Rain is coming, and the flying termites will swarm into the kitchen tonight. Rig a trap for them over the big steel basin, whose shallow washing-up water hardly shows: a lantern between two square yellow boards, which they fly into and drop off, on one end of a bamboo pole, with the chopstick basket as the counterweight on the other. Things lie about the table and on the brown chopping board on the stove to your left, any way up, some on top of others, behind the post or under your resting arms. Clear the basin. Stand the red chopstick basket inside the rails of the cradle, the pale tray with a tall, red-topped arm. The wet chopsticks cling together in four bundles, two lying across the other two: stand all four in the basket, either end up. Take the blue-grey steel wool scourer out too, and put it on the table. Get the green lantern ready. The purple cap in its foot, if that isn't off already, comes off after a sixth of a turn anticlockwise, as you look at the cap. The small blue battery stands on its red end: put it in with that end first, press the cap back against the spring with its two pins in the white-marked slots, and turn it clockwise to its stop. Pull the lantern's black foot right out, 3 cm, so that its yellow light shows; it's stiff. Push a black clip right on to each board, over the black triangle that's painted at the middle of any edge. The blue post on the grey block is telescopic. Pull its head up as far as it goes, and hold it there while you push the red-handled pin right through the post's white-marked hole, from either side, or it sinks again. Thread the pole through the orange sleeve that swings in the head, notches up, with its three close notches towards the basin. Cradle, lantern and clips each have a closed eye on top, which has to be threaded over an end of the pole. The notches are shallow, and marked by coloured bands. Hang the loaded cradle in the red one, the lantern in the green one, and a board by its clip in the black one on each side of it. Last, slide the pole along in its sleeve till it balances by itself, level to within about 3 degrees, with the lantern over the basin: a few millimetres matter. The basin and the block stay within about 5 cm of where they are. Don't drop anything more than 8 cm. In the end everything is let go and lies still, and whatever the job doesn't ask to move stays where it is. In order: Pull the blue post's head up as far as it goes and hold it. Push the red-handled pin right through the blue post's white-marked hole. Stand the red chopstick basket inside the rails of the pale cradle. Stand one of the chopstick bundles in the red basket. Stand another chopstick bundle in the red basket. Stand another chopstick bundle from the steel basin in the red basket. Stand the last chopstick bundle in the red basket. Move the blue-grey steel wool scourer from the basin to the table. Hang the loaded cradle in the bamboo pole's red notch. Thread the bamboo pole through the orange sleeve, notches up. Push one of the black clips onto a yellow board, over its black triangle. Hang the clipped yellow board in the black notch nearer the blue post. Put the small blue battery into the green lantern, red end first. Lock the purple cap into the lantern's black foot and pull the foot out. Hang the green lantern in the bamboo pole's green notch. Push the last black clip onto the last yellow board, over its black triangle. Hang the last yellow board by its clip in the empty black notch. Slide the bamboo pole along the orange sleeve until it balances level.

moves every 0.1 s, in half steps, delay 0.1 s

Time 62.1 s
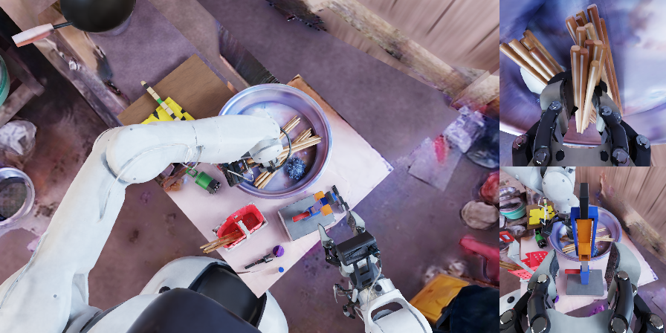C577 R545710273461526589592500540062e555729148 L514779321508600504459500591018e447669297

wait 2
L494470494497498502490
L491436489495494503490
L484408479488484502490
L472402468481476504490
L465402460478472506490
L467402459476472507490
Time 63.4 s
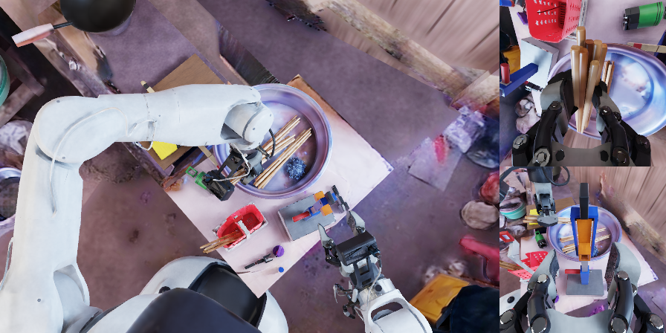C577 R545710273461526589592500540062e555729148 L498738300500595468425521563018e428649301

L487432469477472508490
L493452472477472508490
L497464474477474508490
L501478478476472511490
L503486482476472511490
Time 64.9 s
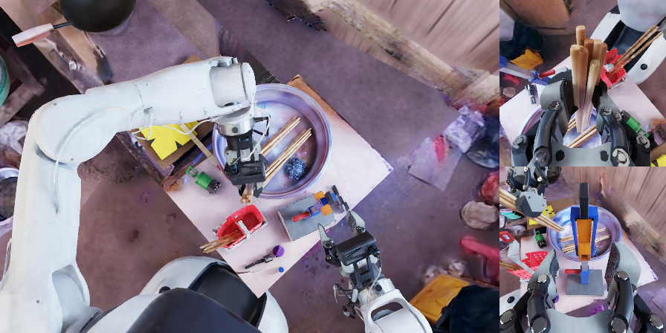C577 R545710273461526589592500540062e555729148 L503720285522557421403511481018e428648300

L511478482475472505490e482492501
L509476479474472503490e483484498
L501482486476474507490
L503482489475474505490
L506480490474472503490
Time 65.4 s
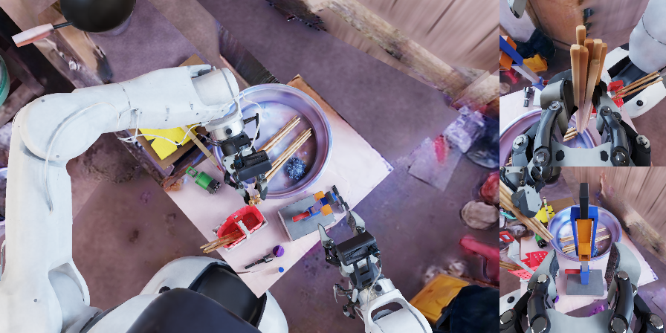C577 R545710273461526589592500540062e555729148 L506715281539541417409501458018e423648301

L504482491474472503490e484480496
L503482494474472503490e493472492
L505484497477474504490
L506482499476474502490
L507480500475472501490
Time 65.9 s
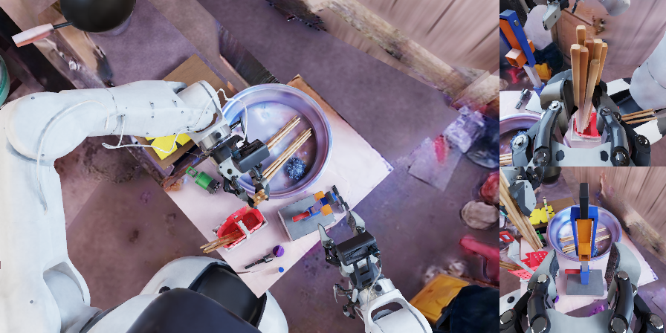C577 R545710273461526589592500540062e555729148 L508710279559522422423487438018e418645300

L503488501487484501490e497482495
L497496499e507484496
L500496500
L501496502
L501496502
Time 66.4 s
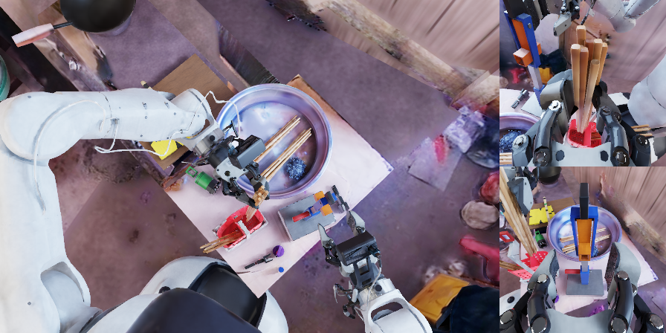C577 R545710273461526589592500540062e555729148 L509709279566516427429481432018e416644300

L501496502
hold
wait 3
L503520501497500502490
L504540500496498505490
L501558495
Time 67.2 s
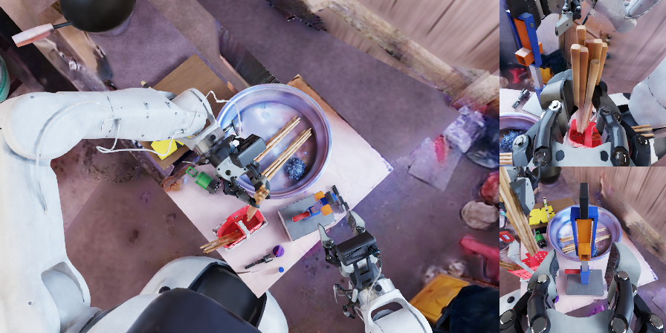C577 R545710273461526589592500540062e555729148 L509711279566516427430480432018e417645300

L500560496
L499568494e533540506
L499570491e535542505
L494578490
L496572493
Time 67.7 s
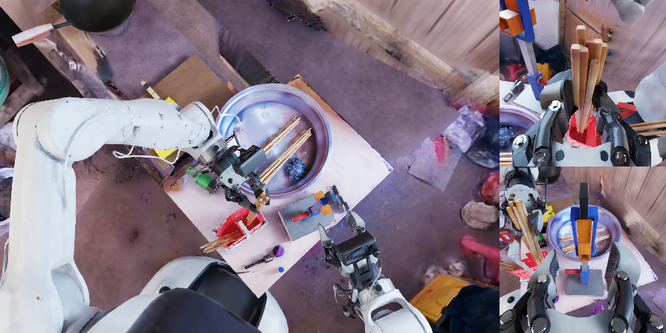C577 R545710273461526589592500540062e555729148 L509728278566516427430479432018e424654302

L497550495
L500538496
L501534497
L500534496
L500528496
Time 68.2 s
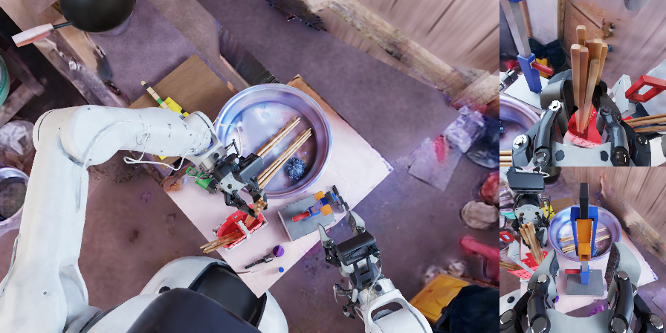C577 R545710273461526589592500540062e555729148 L508739277566517427430478432018e427662302

L502520496
L501512497
L502510499
L502512499e515510498
L502514499e515512498
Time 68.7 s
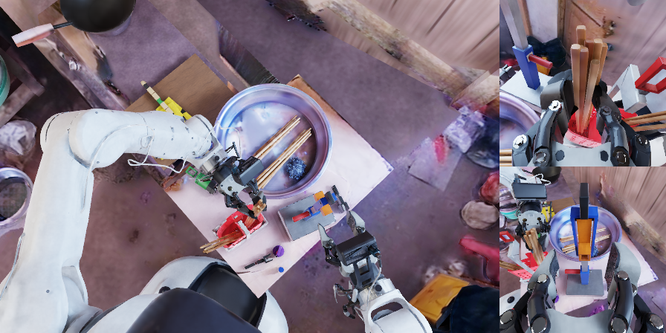C577 R545710273461526589592500540062e555729148 L509742277567516427430479432018e428666302

L499518498
L497516499
L499510498
L499504498
hold
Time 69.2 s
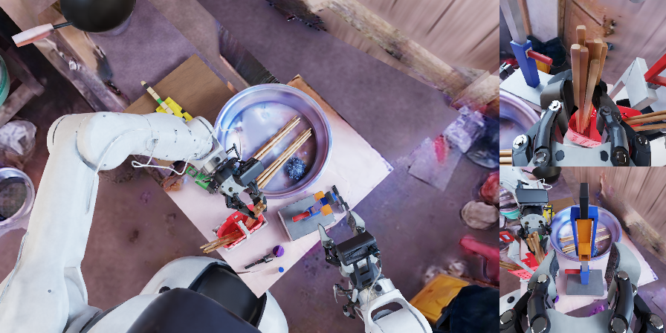C577 R545710273461526589592500540062e555729148 L509745277567516427430479432018e430667302

hold
L499500498498500501519
L499500498498500501519
L499500498500500500516
hold
hold
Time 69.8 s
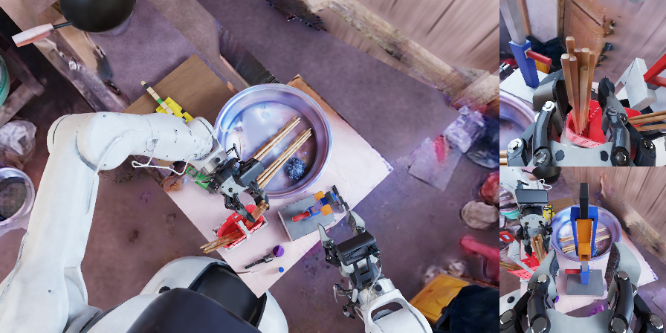C577 R545710273461526589592500540062e555729148 L509745276566516427430478432035e430667302

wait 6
L481496523
L461492545
L467496542
L477496541512510500507
L481494543521520497507
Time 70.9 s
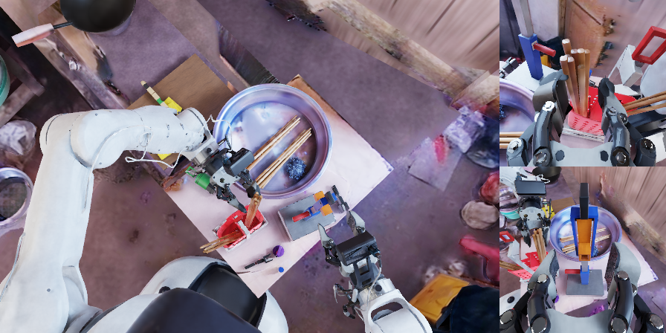C577 R545710273461526589592500540062e555729148 L502744283564518425428480434038e428667302

L495496547529522495500e511498498
L502500536530524496500e515498498
L511496531529524495500
L511498528530526496500
L510498526530526496500
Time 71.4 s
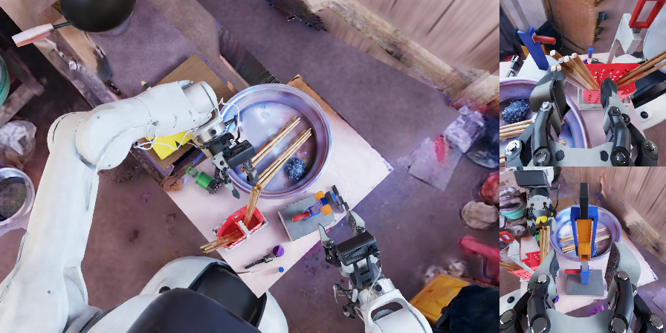C577 R545710273461526589592500540062e555729148 L501744292550534420416497446042e432666301

L509498527530526496500
L506500527530526496500
L508500526530526496500
L506500527530526496500
L506500527530526496500e519490494
